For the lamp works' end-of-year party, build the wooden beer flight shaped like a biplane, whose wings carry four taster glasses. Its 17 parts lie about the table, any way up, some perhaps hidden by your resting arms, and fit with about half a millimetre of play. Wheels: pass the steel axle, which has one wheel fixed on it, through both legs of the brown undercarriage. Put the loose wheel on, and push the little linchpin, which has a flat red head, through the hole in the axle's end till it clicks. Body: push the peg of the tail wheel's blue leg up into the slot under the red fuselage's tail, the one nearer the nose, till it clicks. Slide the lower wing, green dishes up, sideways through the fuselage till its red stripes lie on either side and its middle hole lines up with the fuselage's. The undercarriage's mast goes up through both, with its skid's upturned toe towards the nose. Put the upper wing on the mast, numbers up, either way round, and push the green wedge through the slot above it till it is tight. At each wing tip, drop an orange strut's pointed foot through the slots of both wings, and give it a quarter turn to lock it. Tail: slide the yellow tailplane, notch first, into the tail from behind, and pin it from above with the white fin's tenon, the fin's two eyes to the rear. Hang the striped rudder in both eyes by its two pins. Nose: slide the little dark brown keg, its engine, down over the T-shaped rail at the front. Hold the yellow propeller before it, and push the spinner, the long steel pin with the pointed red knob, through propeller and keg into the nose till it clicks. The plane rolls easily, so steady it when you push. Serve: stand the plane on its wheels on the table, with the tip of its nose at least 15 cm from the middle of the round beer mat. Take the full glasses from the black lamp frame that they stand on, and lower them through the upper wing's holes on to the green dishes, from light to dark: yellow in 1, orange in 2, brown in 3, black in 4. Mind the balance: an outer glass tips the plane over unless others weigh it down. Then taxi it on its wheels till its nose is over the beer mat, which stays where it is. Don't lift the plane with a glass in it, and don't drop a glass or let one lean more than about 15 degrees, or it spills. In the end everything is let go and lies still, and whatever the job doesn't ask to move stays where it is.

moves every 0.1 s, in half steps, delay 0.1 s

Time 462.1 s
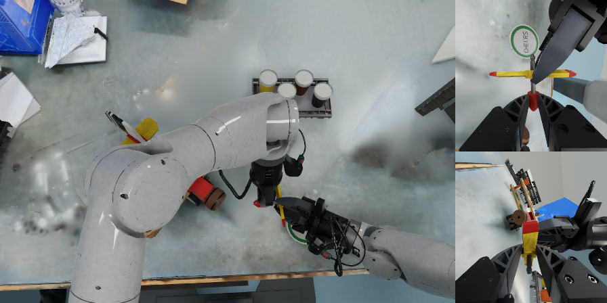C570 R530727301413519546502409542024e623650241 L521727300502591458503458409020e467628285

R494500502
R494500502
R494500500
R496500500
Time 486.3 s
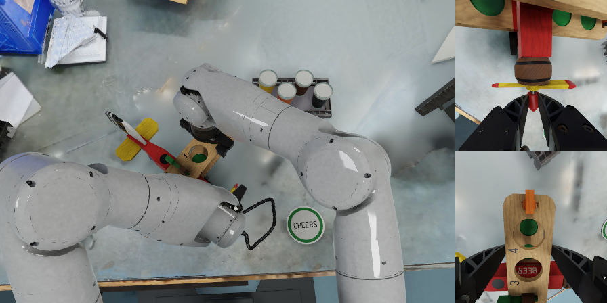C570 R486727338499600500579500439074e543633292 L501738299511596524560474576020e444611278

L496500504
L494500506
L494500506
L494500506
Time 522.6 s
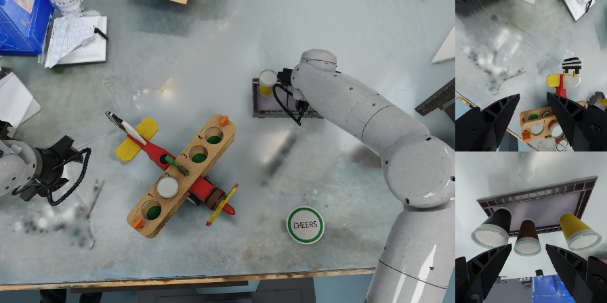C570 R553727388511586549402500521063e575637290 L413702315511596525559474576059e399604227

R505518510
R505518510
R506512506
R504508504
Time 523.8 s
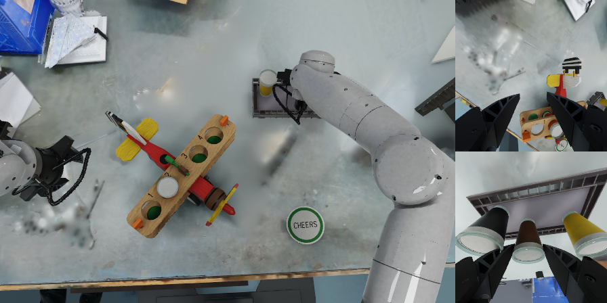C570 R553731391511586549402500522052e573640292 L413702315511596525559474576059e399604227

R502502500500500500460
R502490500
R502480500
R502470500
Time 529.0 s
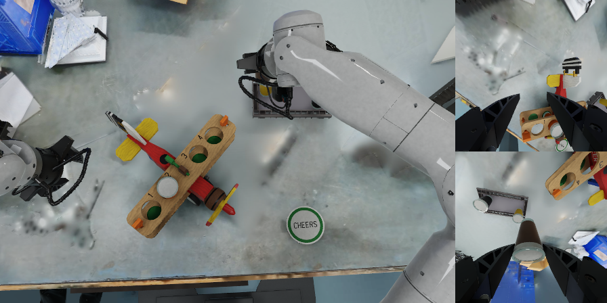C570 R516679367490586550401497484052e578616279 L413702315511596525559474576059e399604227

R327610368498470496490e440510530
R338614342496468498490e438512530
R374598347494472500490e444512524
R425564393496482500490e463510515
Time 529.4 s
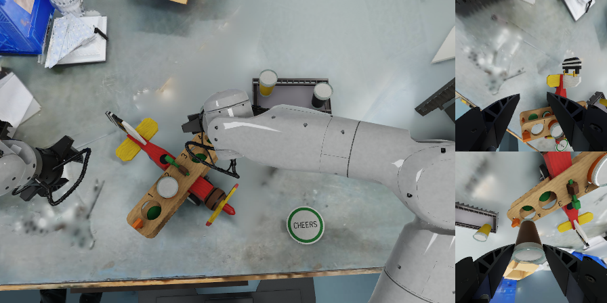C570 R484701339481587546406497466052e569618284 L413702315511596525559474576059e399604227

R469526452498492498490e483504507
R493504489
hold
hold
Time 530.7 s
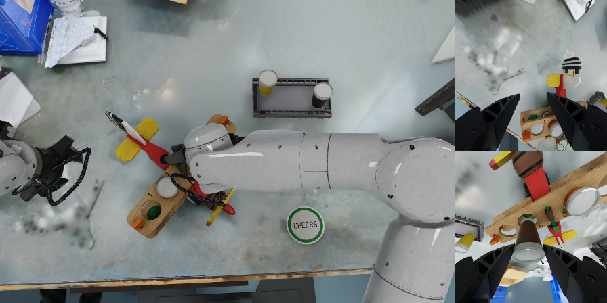C570 R480706333480587544407498463052e564620286 L413702315511596525559474576059e399604227

R502510502
R502510500
R502510500
R502510500
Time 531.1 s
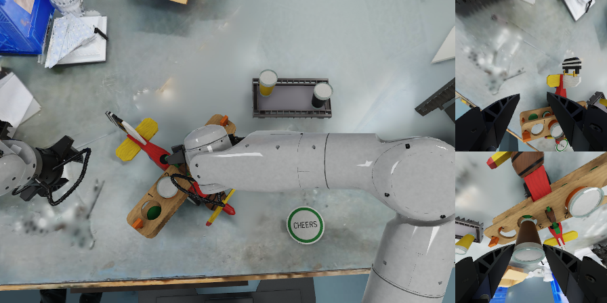C570 R480708334480587544407498463052e564621287 L413702315511596525559474576059e399604227

R502510500
R500510500
R500510500
R502510500
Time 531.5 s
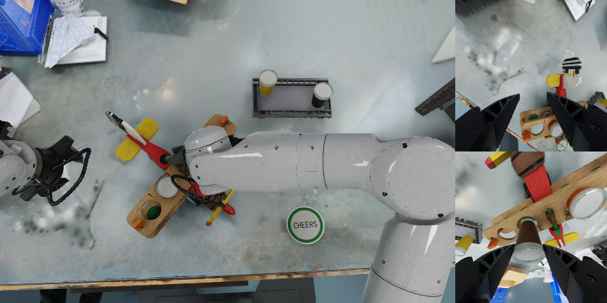C570 R480709333480587544407498463052e564621287 L413702315511596525559474576059e399604227

R502510500
R502510500
R500510500
R500510500
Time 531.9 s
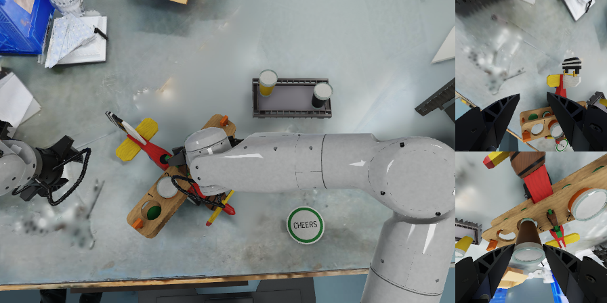C570 R480711334480587544407498463052e563622287 L413702315511596525559474576059e399604227

R502510500
R502510500
R502510500
R502510500
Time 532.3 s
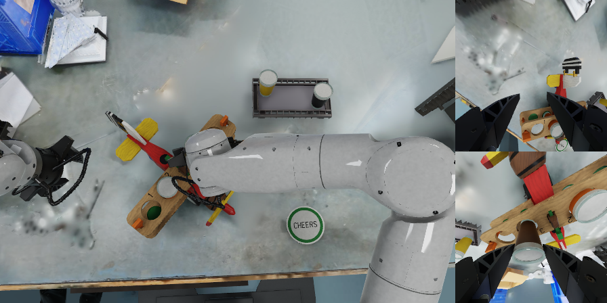C570 R480712334480587544407498463052e563623288 L413702315511596525559474576059e399604227

R502510500
R500510500
R500510500
R502510500
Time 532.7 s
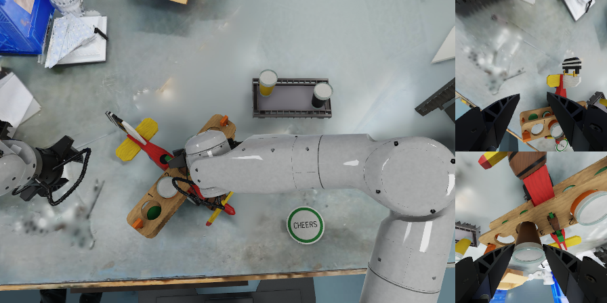C570 R480714333480587544407498463052e563623288 L413702315511596525559474576059e399604227

R502510502
R502510500
R502510500
R502510500
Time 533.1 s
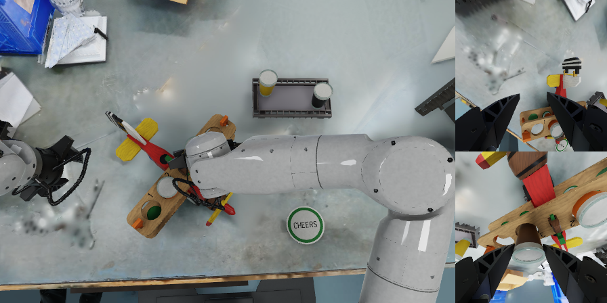C570 R480715334480587544407498463052e562624289 L413702315511596525559474576059e399604227

R502510500
R500510500
R500510500
R502510502
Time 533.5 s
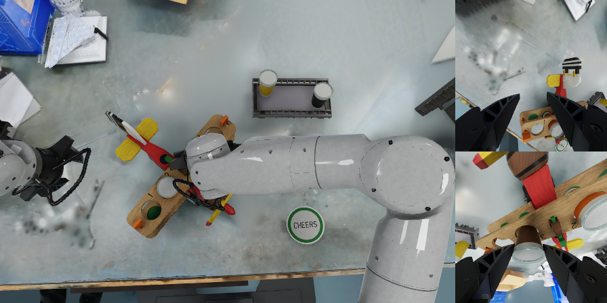C570 R480717333480587544407498463052e562625289 L413702315511596525559474576059e399604227

R502508502
R502506502
hold
hold
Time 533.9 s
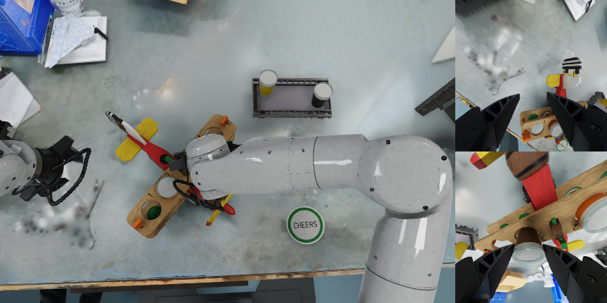C570 R480718333480587544407498463052e562625289 L413702315511596525559474576059e399604227

hold
R502506500502500498490
R502508500
R502510498
R502510498
R502508498
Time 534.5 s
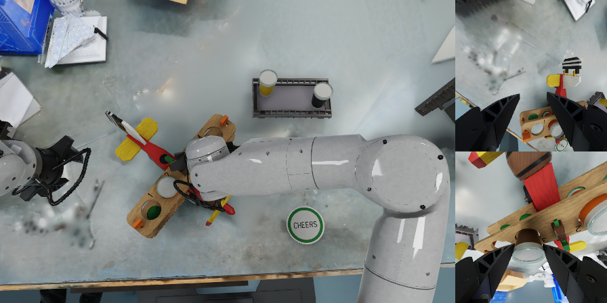C570 R480719334481587545407499463052e561626289 L413702315511596525559474576059e399604227

R502506498
R502508498
R502508498
R502510498500500498490
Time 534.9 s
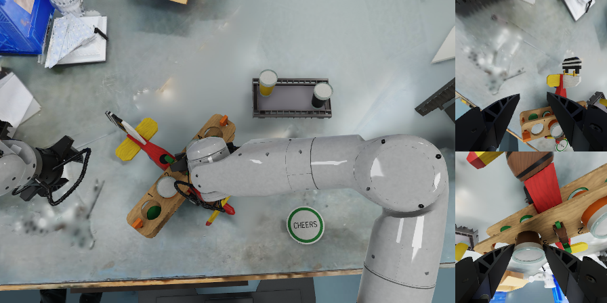C570 R480720334481587545407499463052e561626290 L413702315511596525559474576059e399604227

R502508498
R502508500
R502506502
R502506500
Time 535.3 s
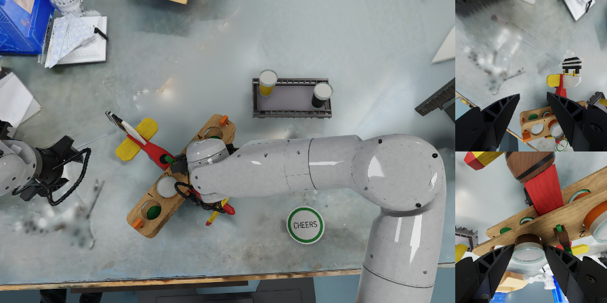C570 R480721334481587545407500463052e560627290 L413702315511596525559474576059e399604227

R502506500
R502506500
R504506498
R504506498
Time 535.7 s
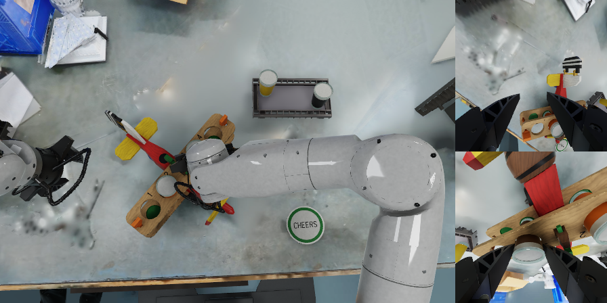C570 R480722334481587546407499463052e560627290 L413702315511596525559474576059e399604227

R504504498
R504504498
R504506498
R504506498
R504506498
R504506498
R504504498
R504504498
R502504498
R502504498
R504506498
R504508498
R504508498
R504510496
R504510496
R504508496
R504508496
R502508494
R504508494
R504508494
R504508494
R504508494
R504508494
R504508494
R504508494
R504508494
R504508494
R502506496
R502504498
R500500498
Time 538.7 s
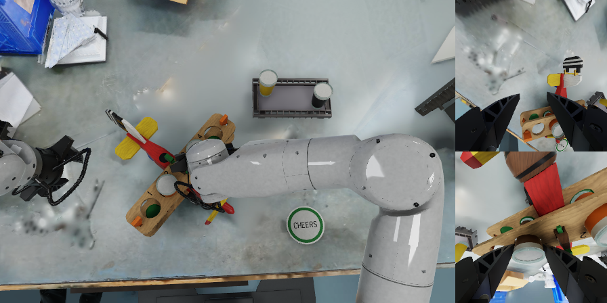C570 R480722334481587546407500463052e560627290 L413702315511596525559474576059e399604227

R498498498
R498498498498500498514
R500500498500500498513
R500500500500500500510
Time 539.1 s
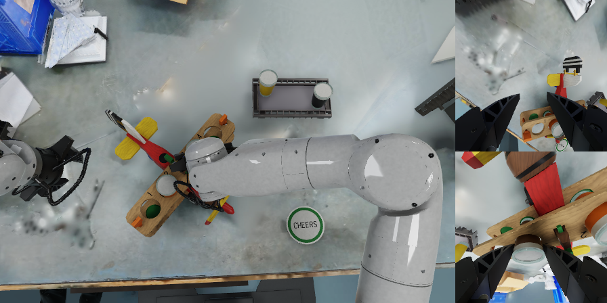C570 R480722334482587545407500463063e560627290 L413702315511596525559474576059e399604227

hold
hold
hold
R502490494
R503480490
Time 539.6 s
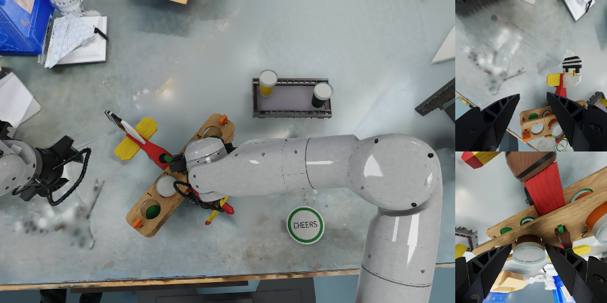C570 R480722334482587545407500463063e560627290 L413702315511596525559474576059e399604227

R503472488
R501472488
R503474488
R503474488
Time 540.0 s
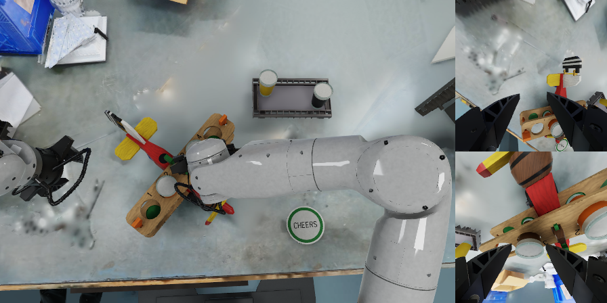C570 R481717332482587545407500463063e562625289 L413702315511596525559474576059e399604227

R500482494
R498492498
R498496498
R498496498
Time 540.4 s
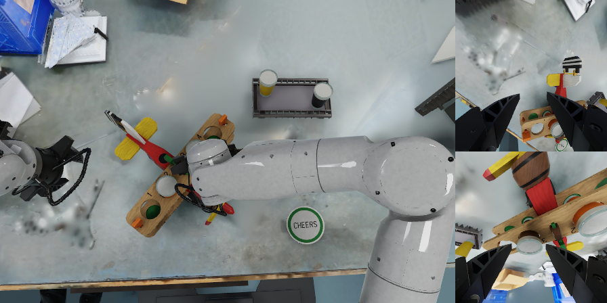C570 R481716331482587545407500463063e563623288 L413702315511596525559474576059e399604227

R498496498
R498496500
R498496500
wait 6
R505496516502498500500e506498498
R522490556504494502500e521494493
R553482602506492504500e541492487
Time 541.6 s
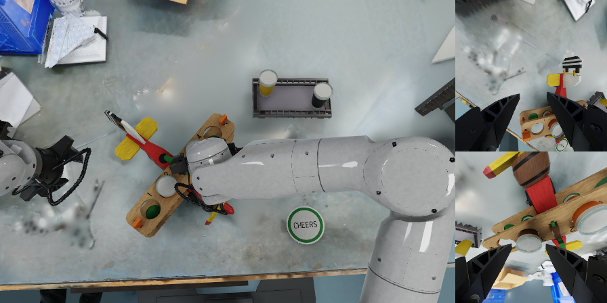C570 R482714335479587545409499460063e565623287 L413702315511596525559474576059e399604227

R590478624504492502500e553490484
R612480616500494498500e554492480
R616486592498498496500e545494483
R584494556e531496488
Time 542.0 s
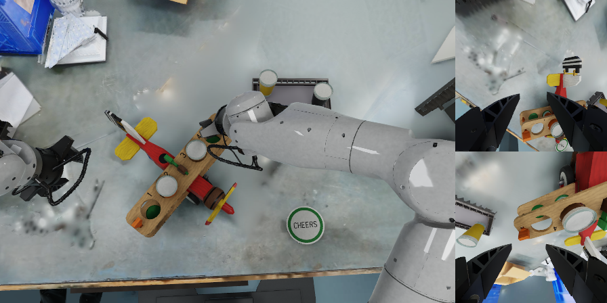C570 R500710356476587544412499453063e573621284 L413702315511596525559474576059e399604227

R542498525e512500495
R512502505
hold
hold
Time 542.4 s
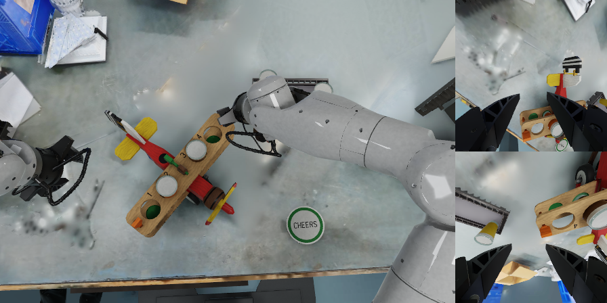C570 R506710359477587544411500454063e576621284 L413702315511596525559474576059e399604227

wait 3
R503504510e496502504
R514514533500500502500e491510509
R528528560500500504500e487522515
R549542580500498504500e485532521
R564548589502496502500e482538523
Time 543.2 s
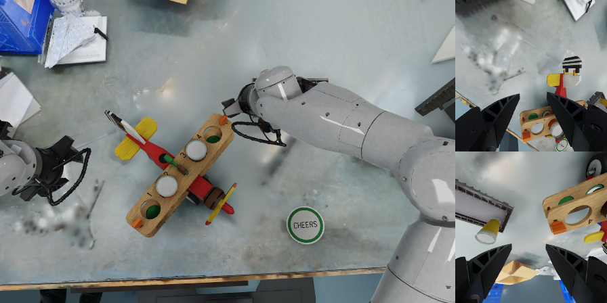C570 R510714370473586544412497452063e574625286 L413702315511596525559474576059e399604227

R578550586502496498500e482540525
R581546574500494496500e480540523
R574538557498494494500e483536519
R563528540499494492500e487530513
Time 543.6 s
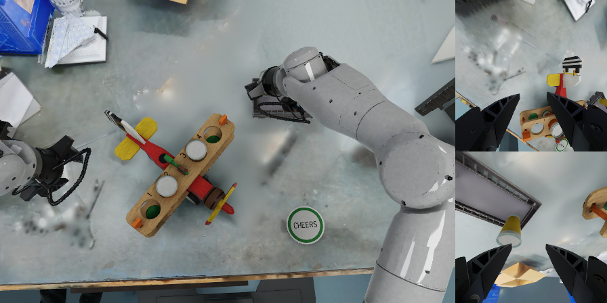C570 R525723385472586543415498448063e571631290 L413702315511596525559474576059e399604227

R539518521500496494500e491518507
R516508507e496508504
R500504500
hold
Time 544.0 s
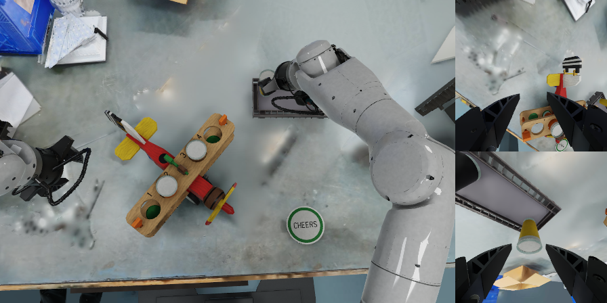C570 R530725388474586543415501447063e570634291 L413702315511596525559474576059e399604227

R496502500
R496502500
R496502498
R496504498
R496504498
R496502498
R496502498
R496502498
R496502498
R496502498
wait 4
R496510504500496500509
R491518507500494502509
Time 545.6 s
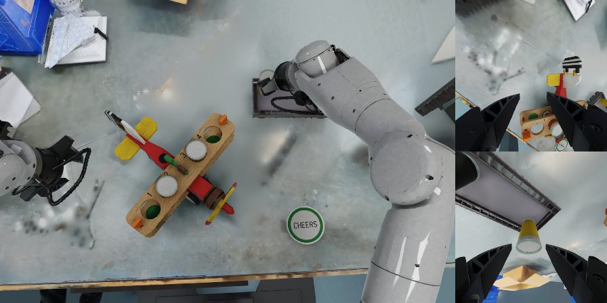C570 R529726388473587542416500446067e569635291 L413702315511596525559474576059e399604227

R493520510500496500506
R497516510
R495514510
R497516510
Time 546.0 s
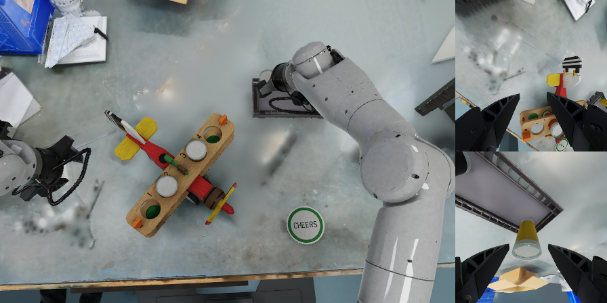C570 R528729389472587542417500444072e567639293 L413702315511596525559474576059e399604227

R497510508
R500504506
R500502504
R500504502
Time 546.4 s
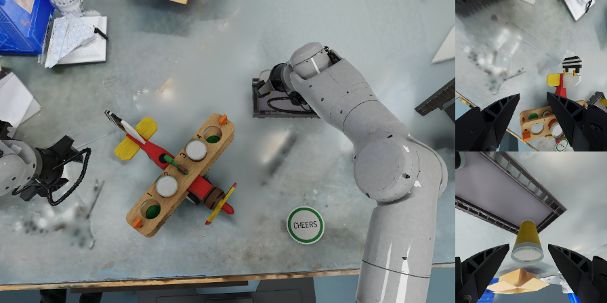C570 R528731390472587542417500444072e566641294 L413702315511596525559474576059e399604227

hold
hold
R500498504500500502460
R500498504500500502460
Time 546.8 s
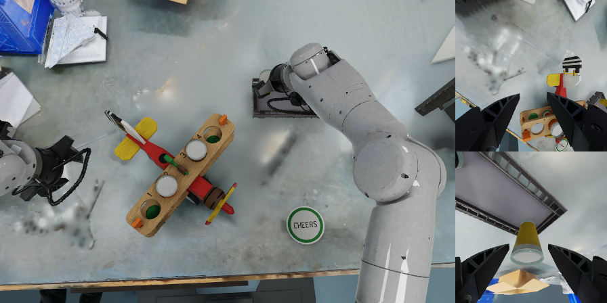C570 R527732390472587541417500444059e566641294 L413702315511596525559474576059e399604227

R500498502500500500460
R500498500500500500460
R500498500500500500460
R500498500500500500460
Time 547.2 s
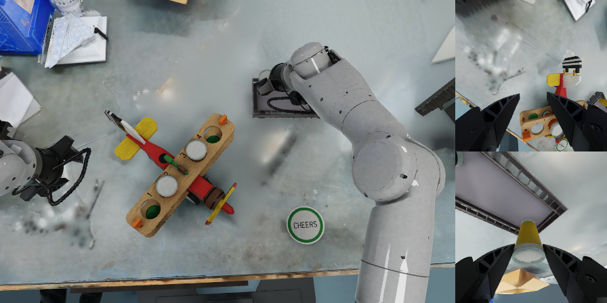C570 R527732390472587541417500444052e566641294 L413702315511596525559474576059e399604227

R500488500
R500478500
R502468502
R502466504
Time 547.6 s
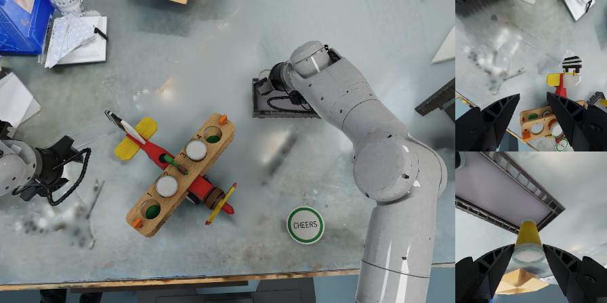C570 R527729390472587541417500444052e566639293 L413702315511596525559474576059e399604227

R500466502
R500466502
R500466502
R500466504
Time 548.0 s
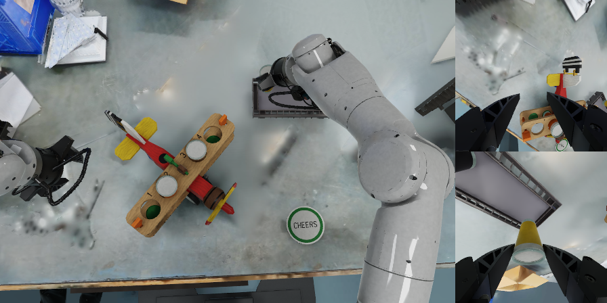C570 R528723390472587541417500444052e566636292 L413702315511596525559474576059e399604227

R500466504
R500466504
R500476502
R500488502
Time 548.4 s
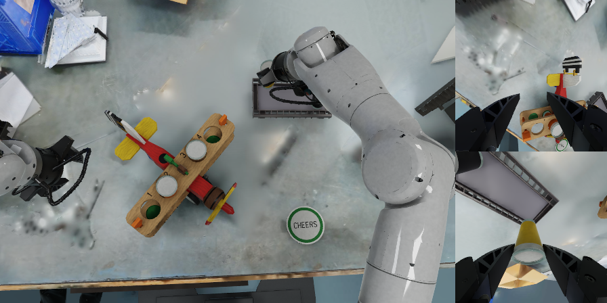C570 R528718390472587541417500444052e567634292 L413702315511596525559474576059e399604227

R500496502
R500496502
R500496502
R500496502
R500496502
R500496502
R500496502
R500496502
R502496502
R502496502
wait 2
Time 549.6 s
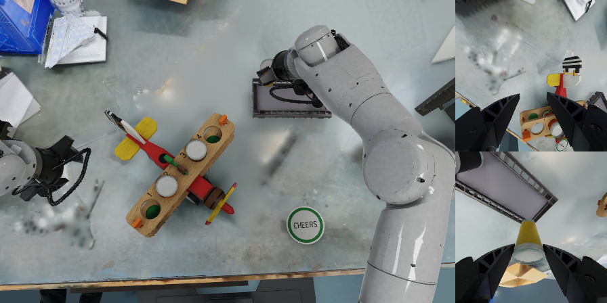C570 R527718390472587541417500444052e567632291 L413702315511596525559474576059e399604227

hold
R471486488500492502490e498490498
R393448452499472508490e493468489
R301398396497442514490e483442481
R245356332497418514490e474422470
R342404383499448508490e483450479
